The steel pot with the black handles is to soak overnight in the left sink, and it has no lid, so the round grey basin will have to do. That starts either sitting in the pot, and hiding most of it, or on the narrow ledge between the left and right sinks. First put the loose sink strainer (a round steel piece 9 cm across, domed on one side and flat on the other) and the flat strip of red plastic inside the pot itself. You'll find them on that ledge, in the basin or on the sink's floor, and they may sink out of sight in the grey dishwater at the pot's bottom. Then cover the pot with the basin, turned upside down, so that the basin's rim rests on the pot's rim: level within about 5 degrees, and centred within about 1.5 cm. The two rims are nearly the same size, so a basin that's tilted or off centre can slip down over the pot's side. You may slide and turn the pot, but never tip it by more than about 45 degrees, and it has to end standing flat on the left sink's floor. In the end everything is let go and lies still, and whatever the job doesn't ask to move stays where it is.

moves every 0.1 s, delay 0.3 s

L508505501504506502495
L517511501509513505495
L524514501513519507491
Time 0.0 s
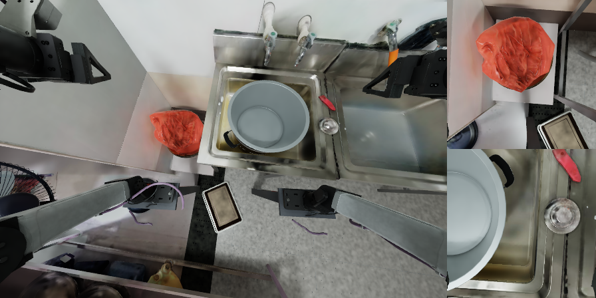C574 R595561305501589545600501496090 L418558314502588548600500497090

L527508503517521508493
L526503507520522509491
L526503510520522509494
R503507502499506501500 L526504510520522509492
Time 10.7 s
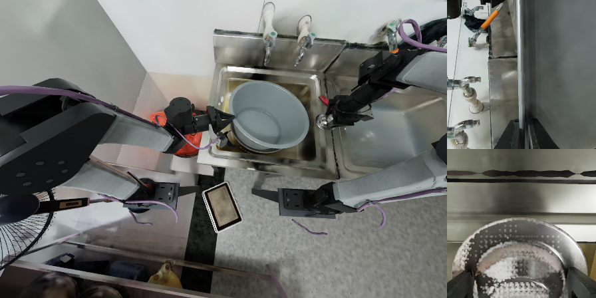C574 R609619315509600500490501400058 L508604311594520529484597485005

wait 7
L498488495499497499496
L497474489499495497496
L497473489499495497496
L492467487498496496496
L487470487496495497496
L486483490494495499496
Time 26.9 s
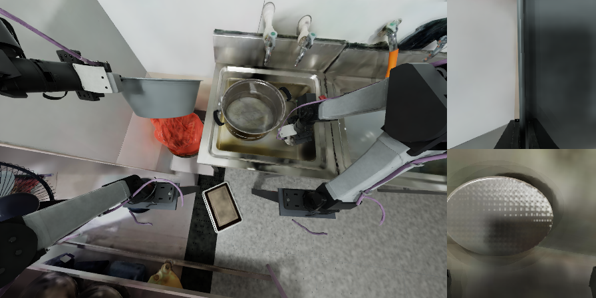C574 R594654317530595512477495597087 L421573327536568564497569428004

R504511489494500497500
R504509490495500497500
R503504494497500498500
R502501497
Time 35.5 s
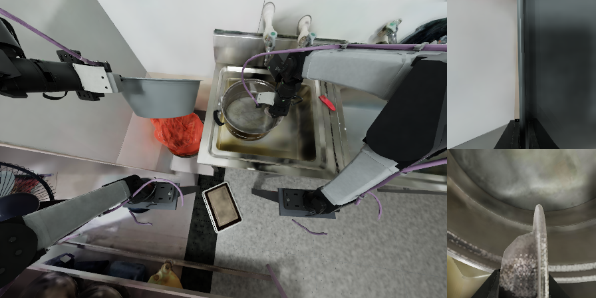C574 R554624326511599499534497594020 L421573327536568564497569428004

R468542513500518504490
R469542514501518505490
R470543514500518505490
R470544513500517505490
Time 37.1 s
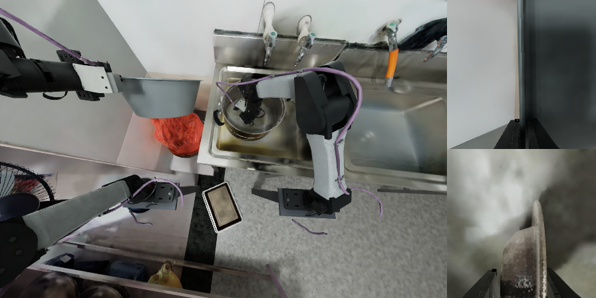C574 R532658336500600500567500574043 L421573327536568564497569428004

R499504489
R507482488499502499500
R515460487500502499500
R525441489502504500500
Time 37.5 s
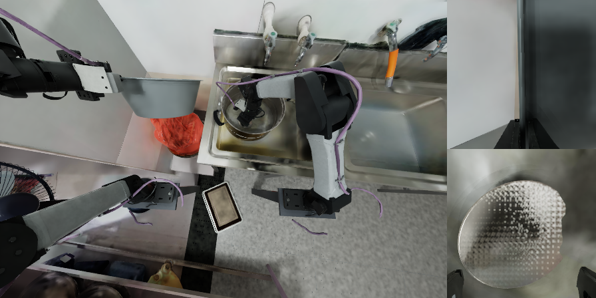C574 R531658337500600500568500574072 L421573327536568564497569428004

R530432494505504501500
R543440495504505501500
R552452492502505500500
R553469491500504500500
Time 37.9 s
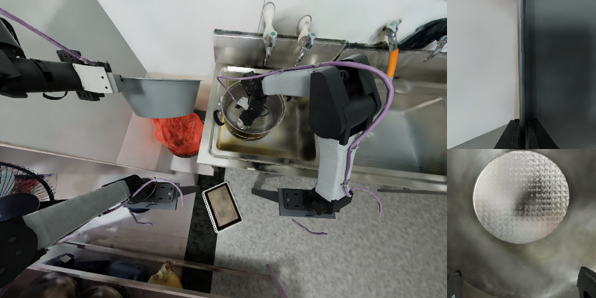C574 R534645333499600501569500573072 L421573327536568564497569428004

R549480491500503500500
R543485493500502501500
R528492494
R528493497500500501500
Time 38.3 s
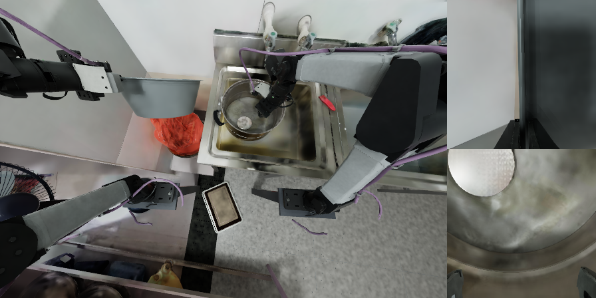C574 R549627334497600508575497566072 L421573327536568564497569428004

R531494499500500502500
R538493499500501503500
R532495499
R531495500501500502500
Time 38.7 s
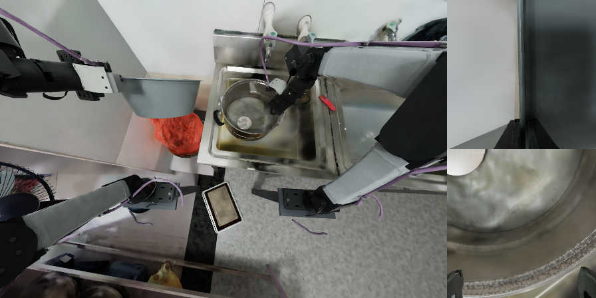C574 R560622333497599509577497564072 L421573327536568564497569428004

R531496501501500502500
R536496502501500503500
R530497502
R531495506502500502495
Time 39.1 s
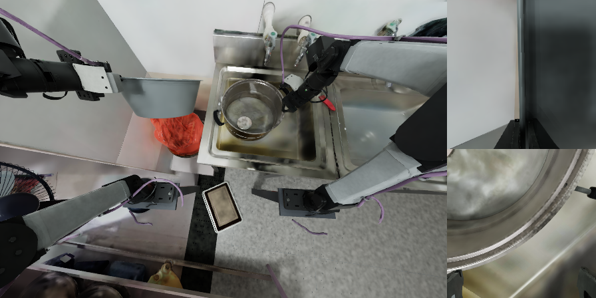C574 R572619335495599511580497560072 L421573327536568564497569428004

R531492510503500503495
R536490514504501504500
R530494511502501503500
R529499510501500503500
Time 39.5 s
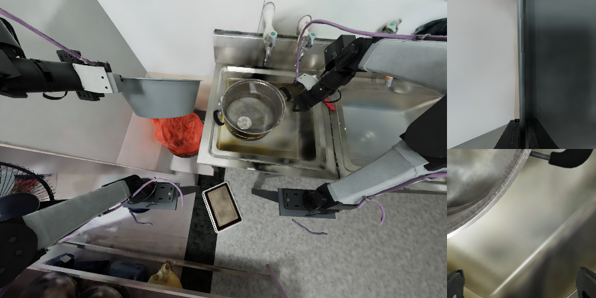C574 R583618334494599511582499558069 L421573327536568564497569428004

R529503510500500503500
R534506511499501504500
R529509508498501503500
R530509508498501503500
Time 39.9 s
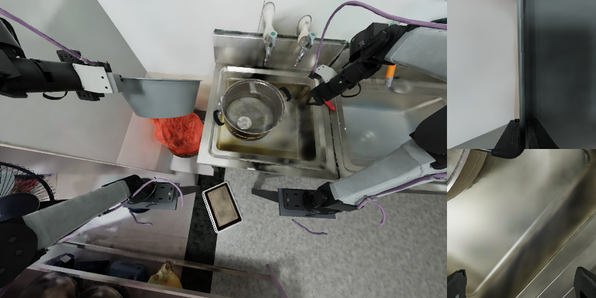C574 R594612338492598517584497554068 L421573327536568564497569428004

R530508509499500504500
R533507512499501504500
R528509509499501504500
R524510506498501504500
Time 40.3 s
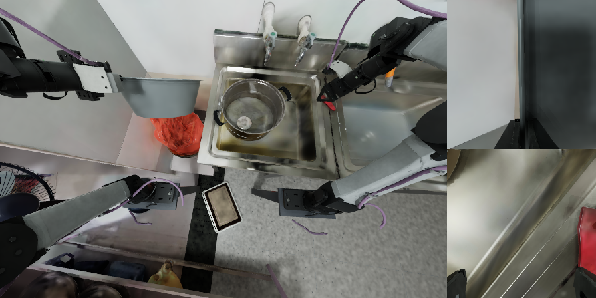C574 R606611341492598519586498551068 L421573327536568564497569428004

R517512504498499504500
R516512505498499504500
R515513505498500504500
R514513504498500503500
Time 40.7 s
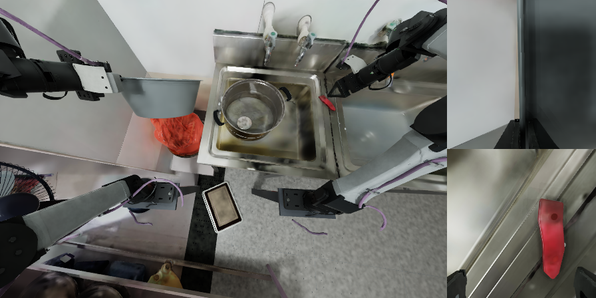C574 R616609344491597521588498548068 L421573327536568564497569428004

R511513503498500503500
R508513503498499503500
R508514503498500503500
R509514503498500503500
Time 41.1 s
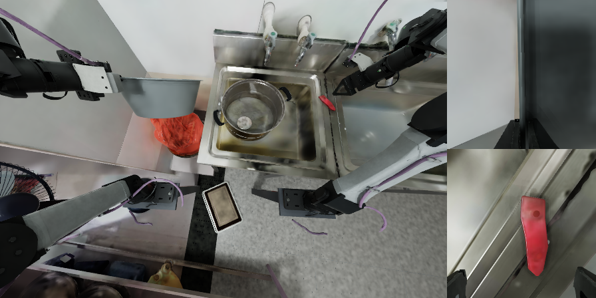C574 R621608346490597522588499547067 L421573327536568564497569428004

R509515503498500503500
R506515503498500503500
R503515502498499503500
R501515501498499503500
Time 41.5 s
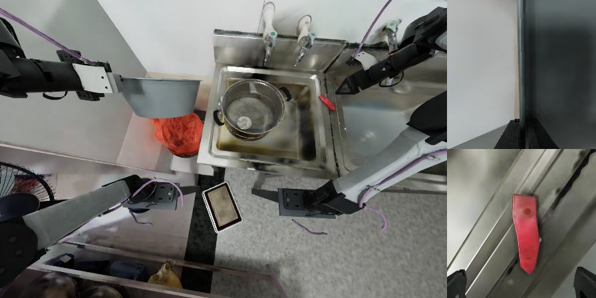C574 R623608346489597522589499546067 L421573327536568564497569428004

R501515502498499503500
R501515502498499502500
R502515502
R501514501
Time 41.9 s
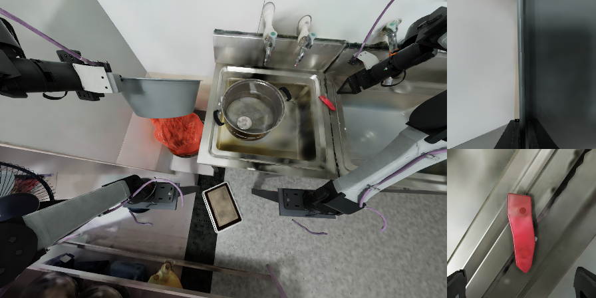C574 R624607346489597522589500546067 L421573327536568564497569428004

R501508501
R501502502
R501500502
hold
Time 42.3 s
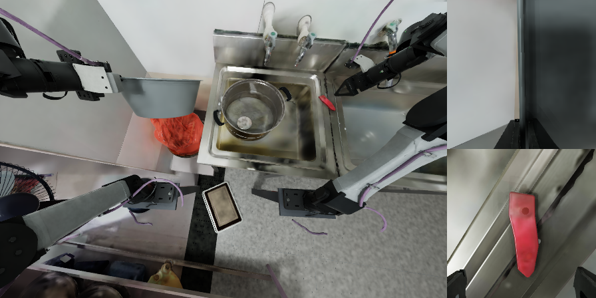C574 R625611346487597519588503547067 L421573327536568564497569428004

hold
hold
hold
hold
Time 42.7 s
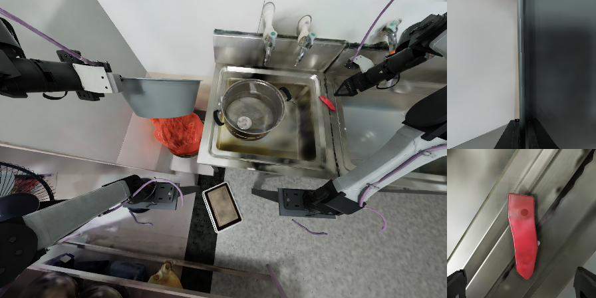C574 R625611347487597520588502547067 L421573327536568564497569428004

R500515502500504501500
R501530504500507501500
R500530503499507501500
R501536504499507500500
R501539506500507500500
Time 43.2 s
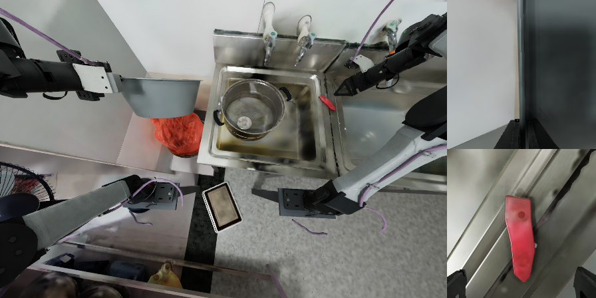C574 R625613347487597521589501546067 L421573327536568564497569428004

R501538504500506499500
R501537503500504499500
R501526503500503499500
R501517503
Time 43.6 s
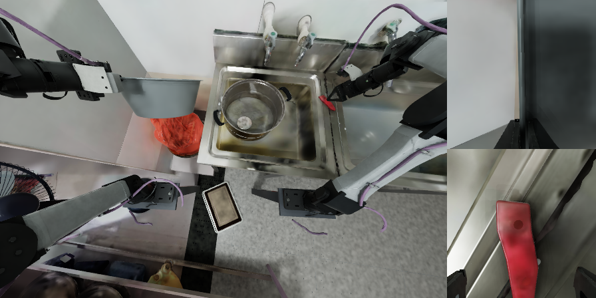C574 R625623348487597521591503542067 L421573327536568564497569428004

R501511502
R499509499
R498508497
R498508496
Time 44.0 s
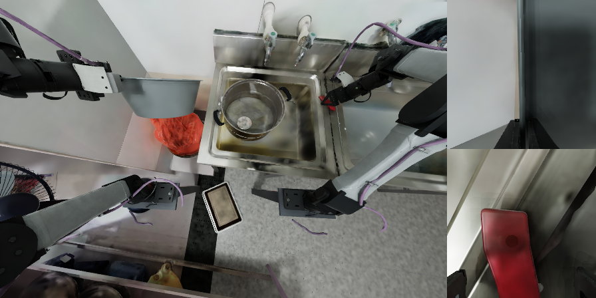C574 R626630349488597522591502540067 L421573327536568564497569428004

R498507496498502500500
R498507496498502500500
R498507496
R500504498
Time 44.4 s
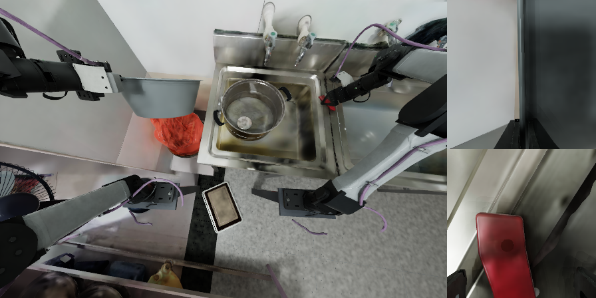C574 R626631349488597523592501540067 L421573327536568564497569428004

R501502499499501499460
R500502499499500499460
R504502500499500498460
R507504499499500497471
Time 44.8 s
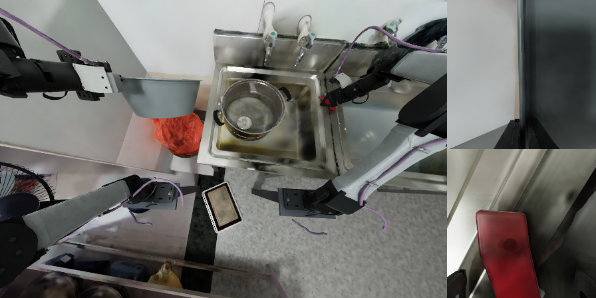C574 R625632348487597522592503539058 L421573327536568564497569428004

R507504499500500498473
R507504499499500498473
R506504499499500498473
R505497498
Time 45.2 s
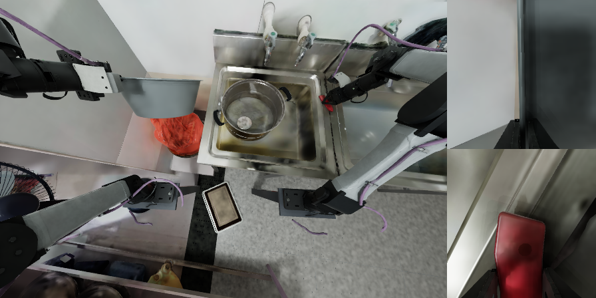C574 R623631349486597522592504539028 L421573327536568564497569428004

R505491498
R505470498
R503449498
R500451499
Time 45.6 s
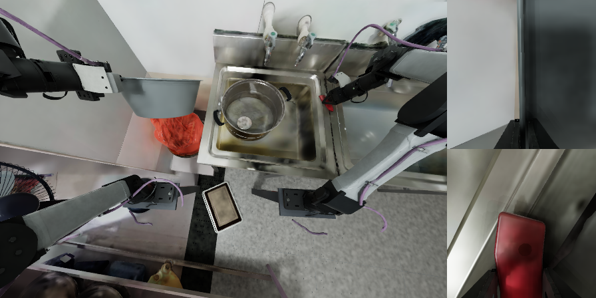C574 R624631349487597522592503539028 L421573327536568564497569428004

R495462499
R492476495
R492479495
R493478499503499502490
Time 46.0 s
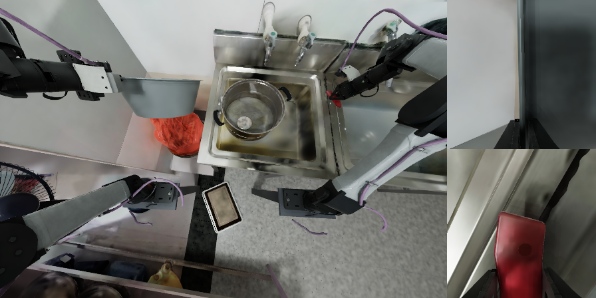C574 R627624350491597521593500538028 L421573327536568564497569428004

R494478501504499501490
R495478503504499501490
R495480503504499501490
R496485504504499501490
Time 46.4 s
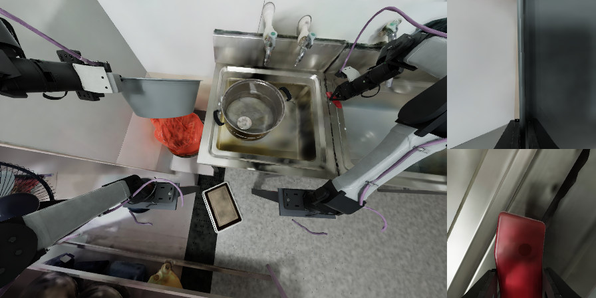C574 R627624348490598518593503538028 L421573327536568564497569428004

R497492504503499501490
R498497503
R499500502
hold
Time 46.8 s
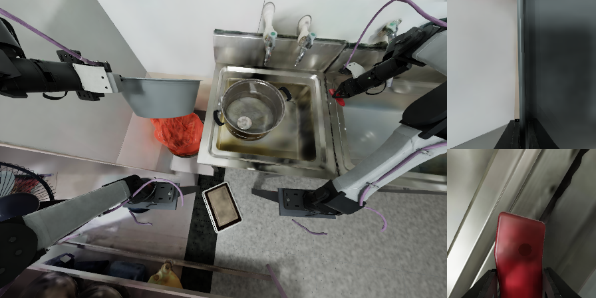C574 R626619348490597521593502538028 L421573327536568564497569428004

hold
hold
hold
hold
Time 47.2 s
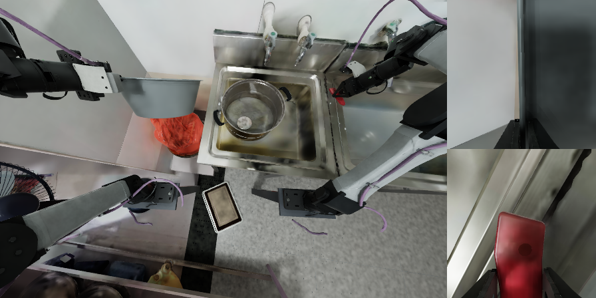C574 R625618348489597521592502538028 L421573327536568564497569428004

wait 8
R486502496501503500490 L499500500497496499497
R471503493501506500490 L499500500494492499497
R459503488502508500490 L498500500491488498497
R465497494503508499490 L496499500491489499497
R469494498505510498490 L493498500491487499497
R471496497505512498490 L492500501490485500497
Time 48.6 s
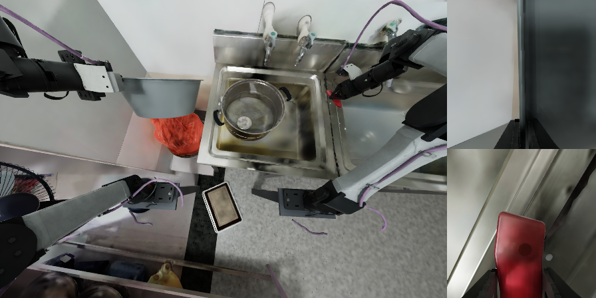C574 R620620346488597521593504537028 L422574327536569563499568426004

R466501491504514498490 L493502501488484500497
R473501493503512498490 L493503500489486500497
R472500496504512498490 L491503500489485500497
R472500497505513498490 L490503499489484500497
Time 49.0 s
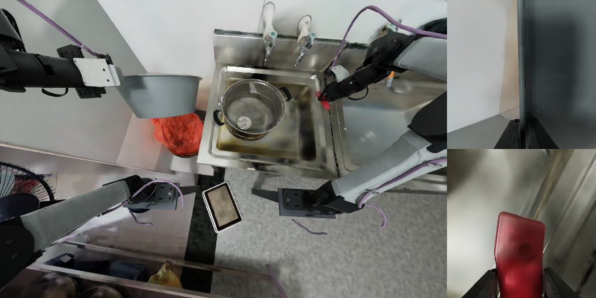C574 R608620344489597524595503532028 L423573326531573561507562422005

R466502492504514498490 L491503499488483500497
R472500494504512498490 L491502500490485500497
R472501497504513498490 L491502499489485500497
R472503498504514498490 L490503499489484501497
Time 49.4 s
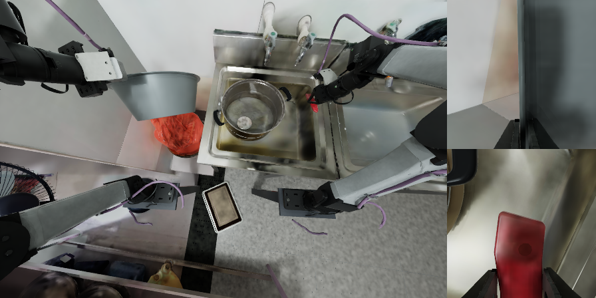C574 R596620341491596526597502525028 L423573327526578557517555418005

R467505496504515498490 L491503499488483501497
R473504497504513498490 L491503498490485501497
R473506500504513498490 L490504497489484501497
R474508503505514498490 L490504497488483500497
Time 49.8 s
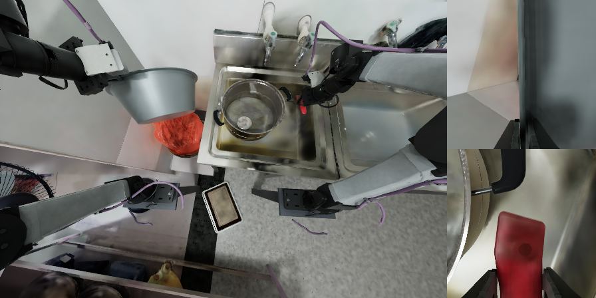C574 R584621340494596528598501518028 L423573327521582553527547416005

R470512503505515498490 L490503497487482500497
R475512501503512498490 L491503497489485501497
R479520504502513498490 L490504495489485501497
R481529507501514498490 L490505494489484500497
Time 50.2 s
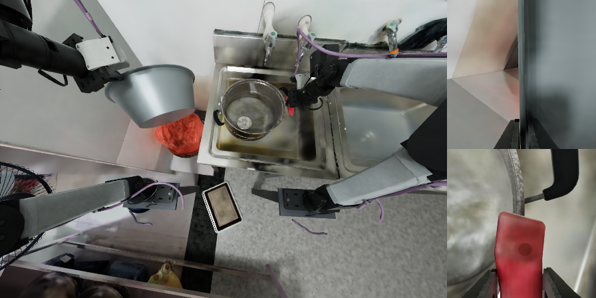C574 R572623340496595531599501510028 L422573327517586548537539416005

R478538509501514498490 L490505494488482500497
R482530508501511498490 L491505495489485500497
R485528514503510498490 L491505495489485500497
R488529520505511498490 L491505494489484499497
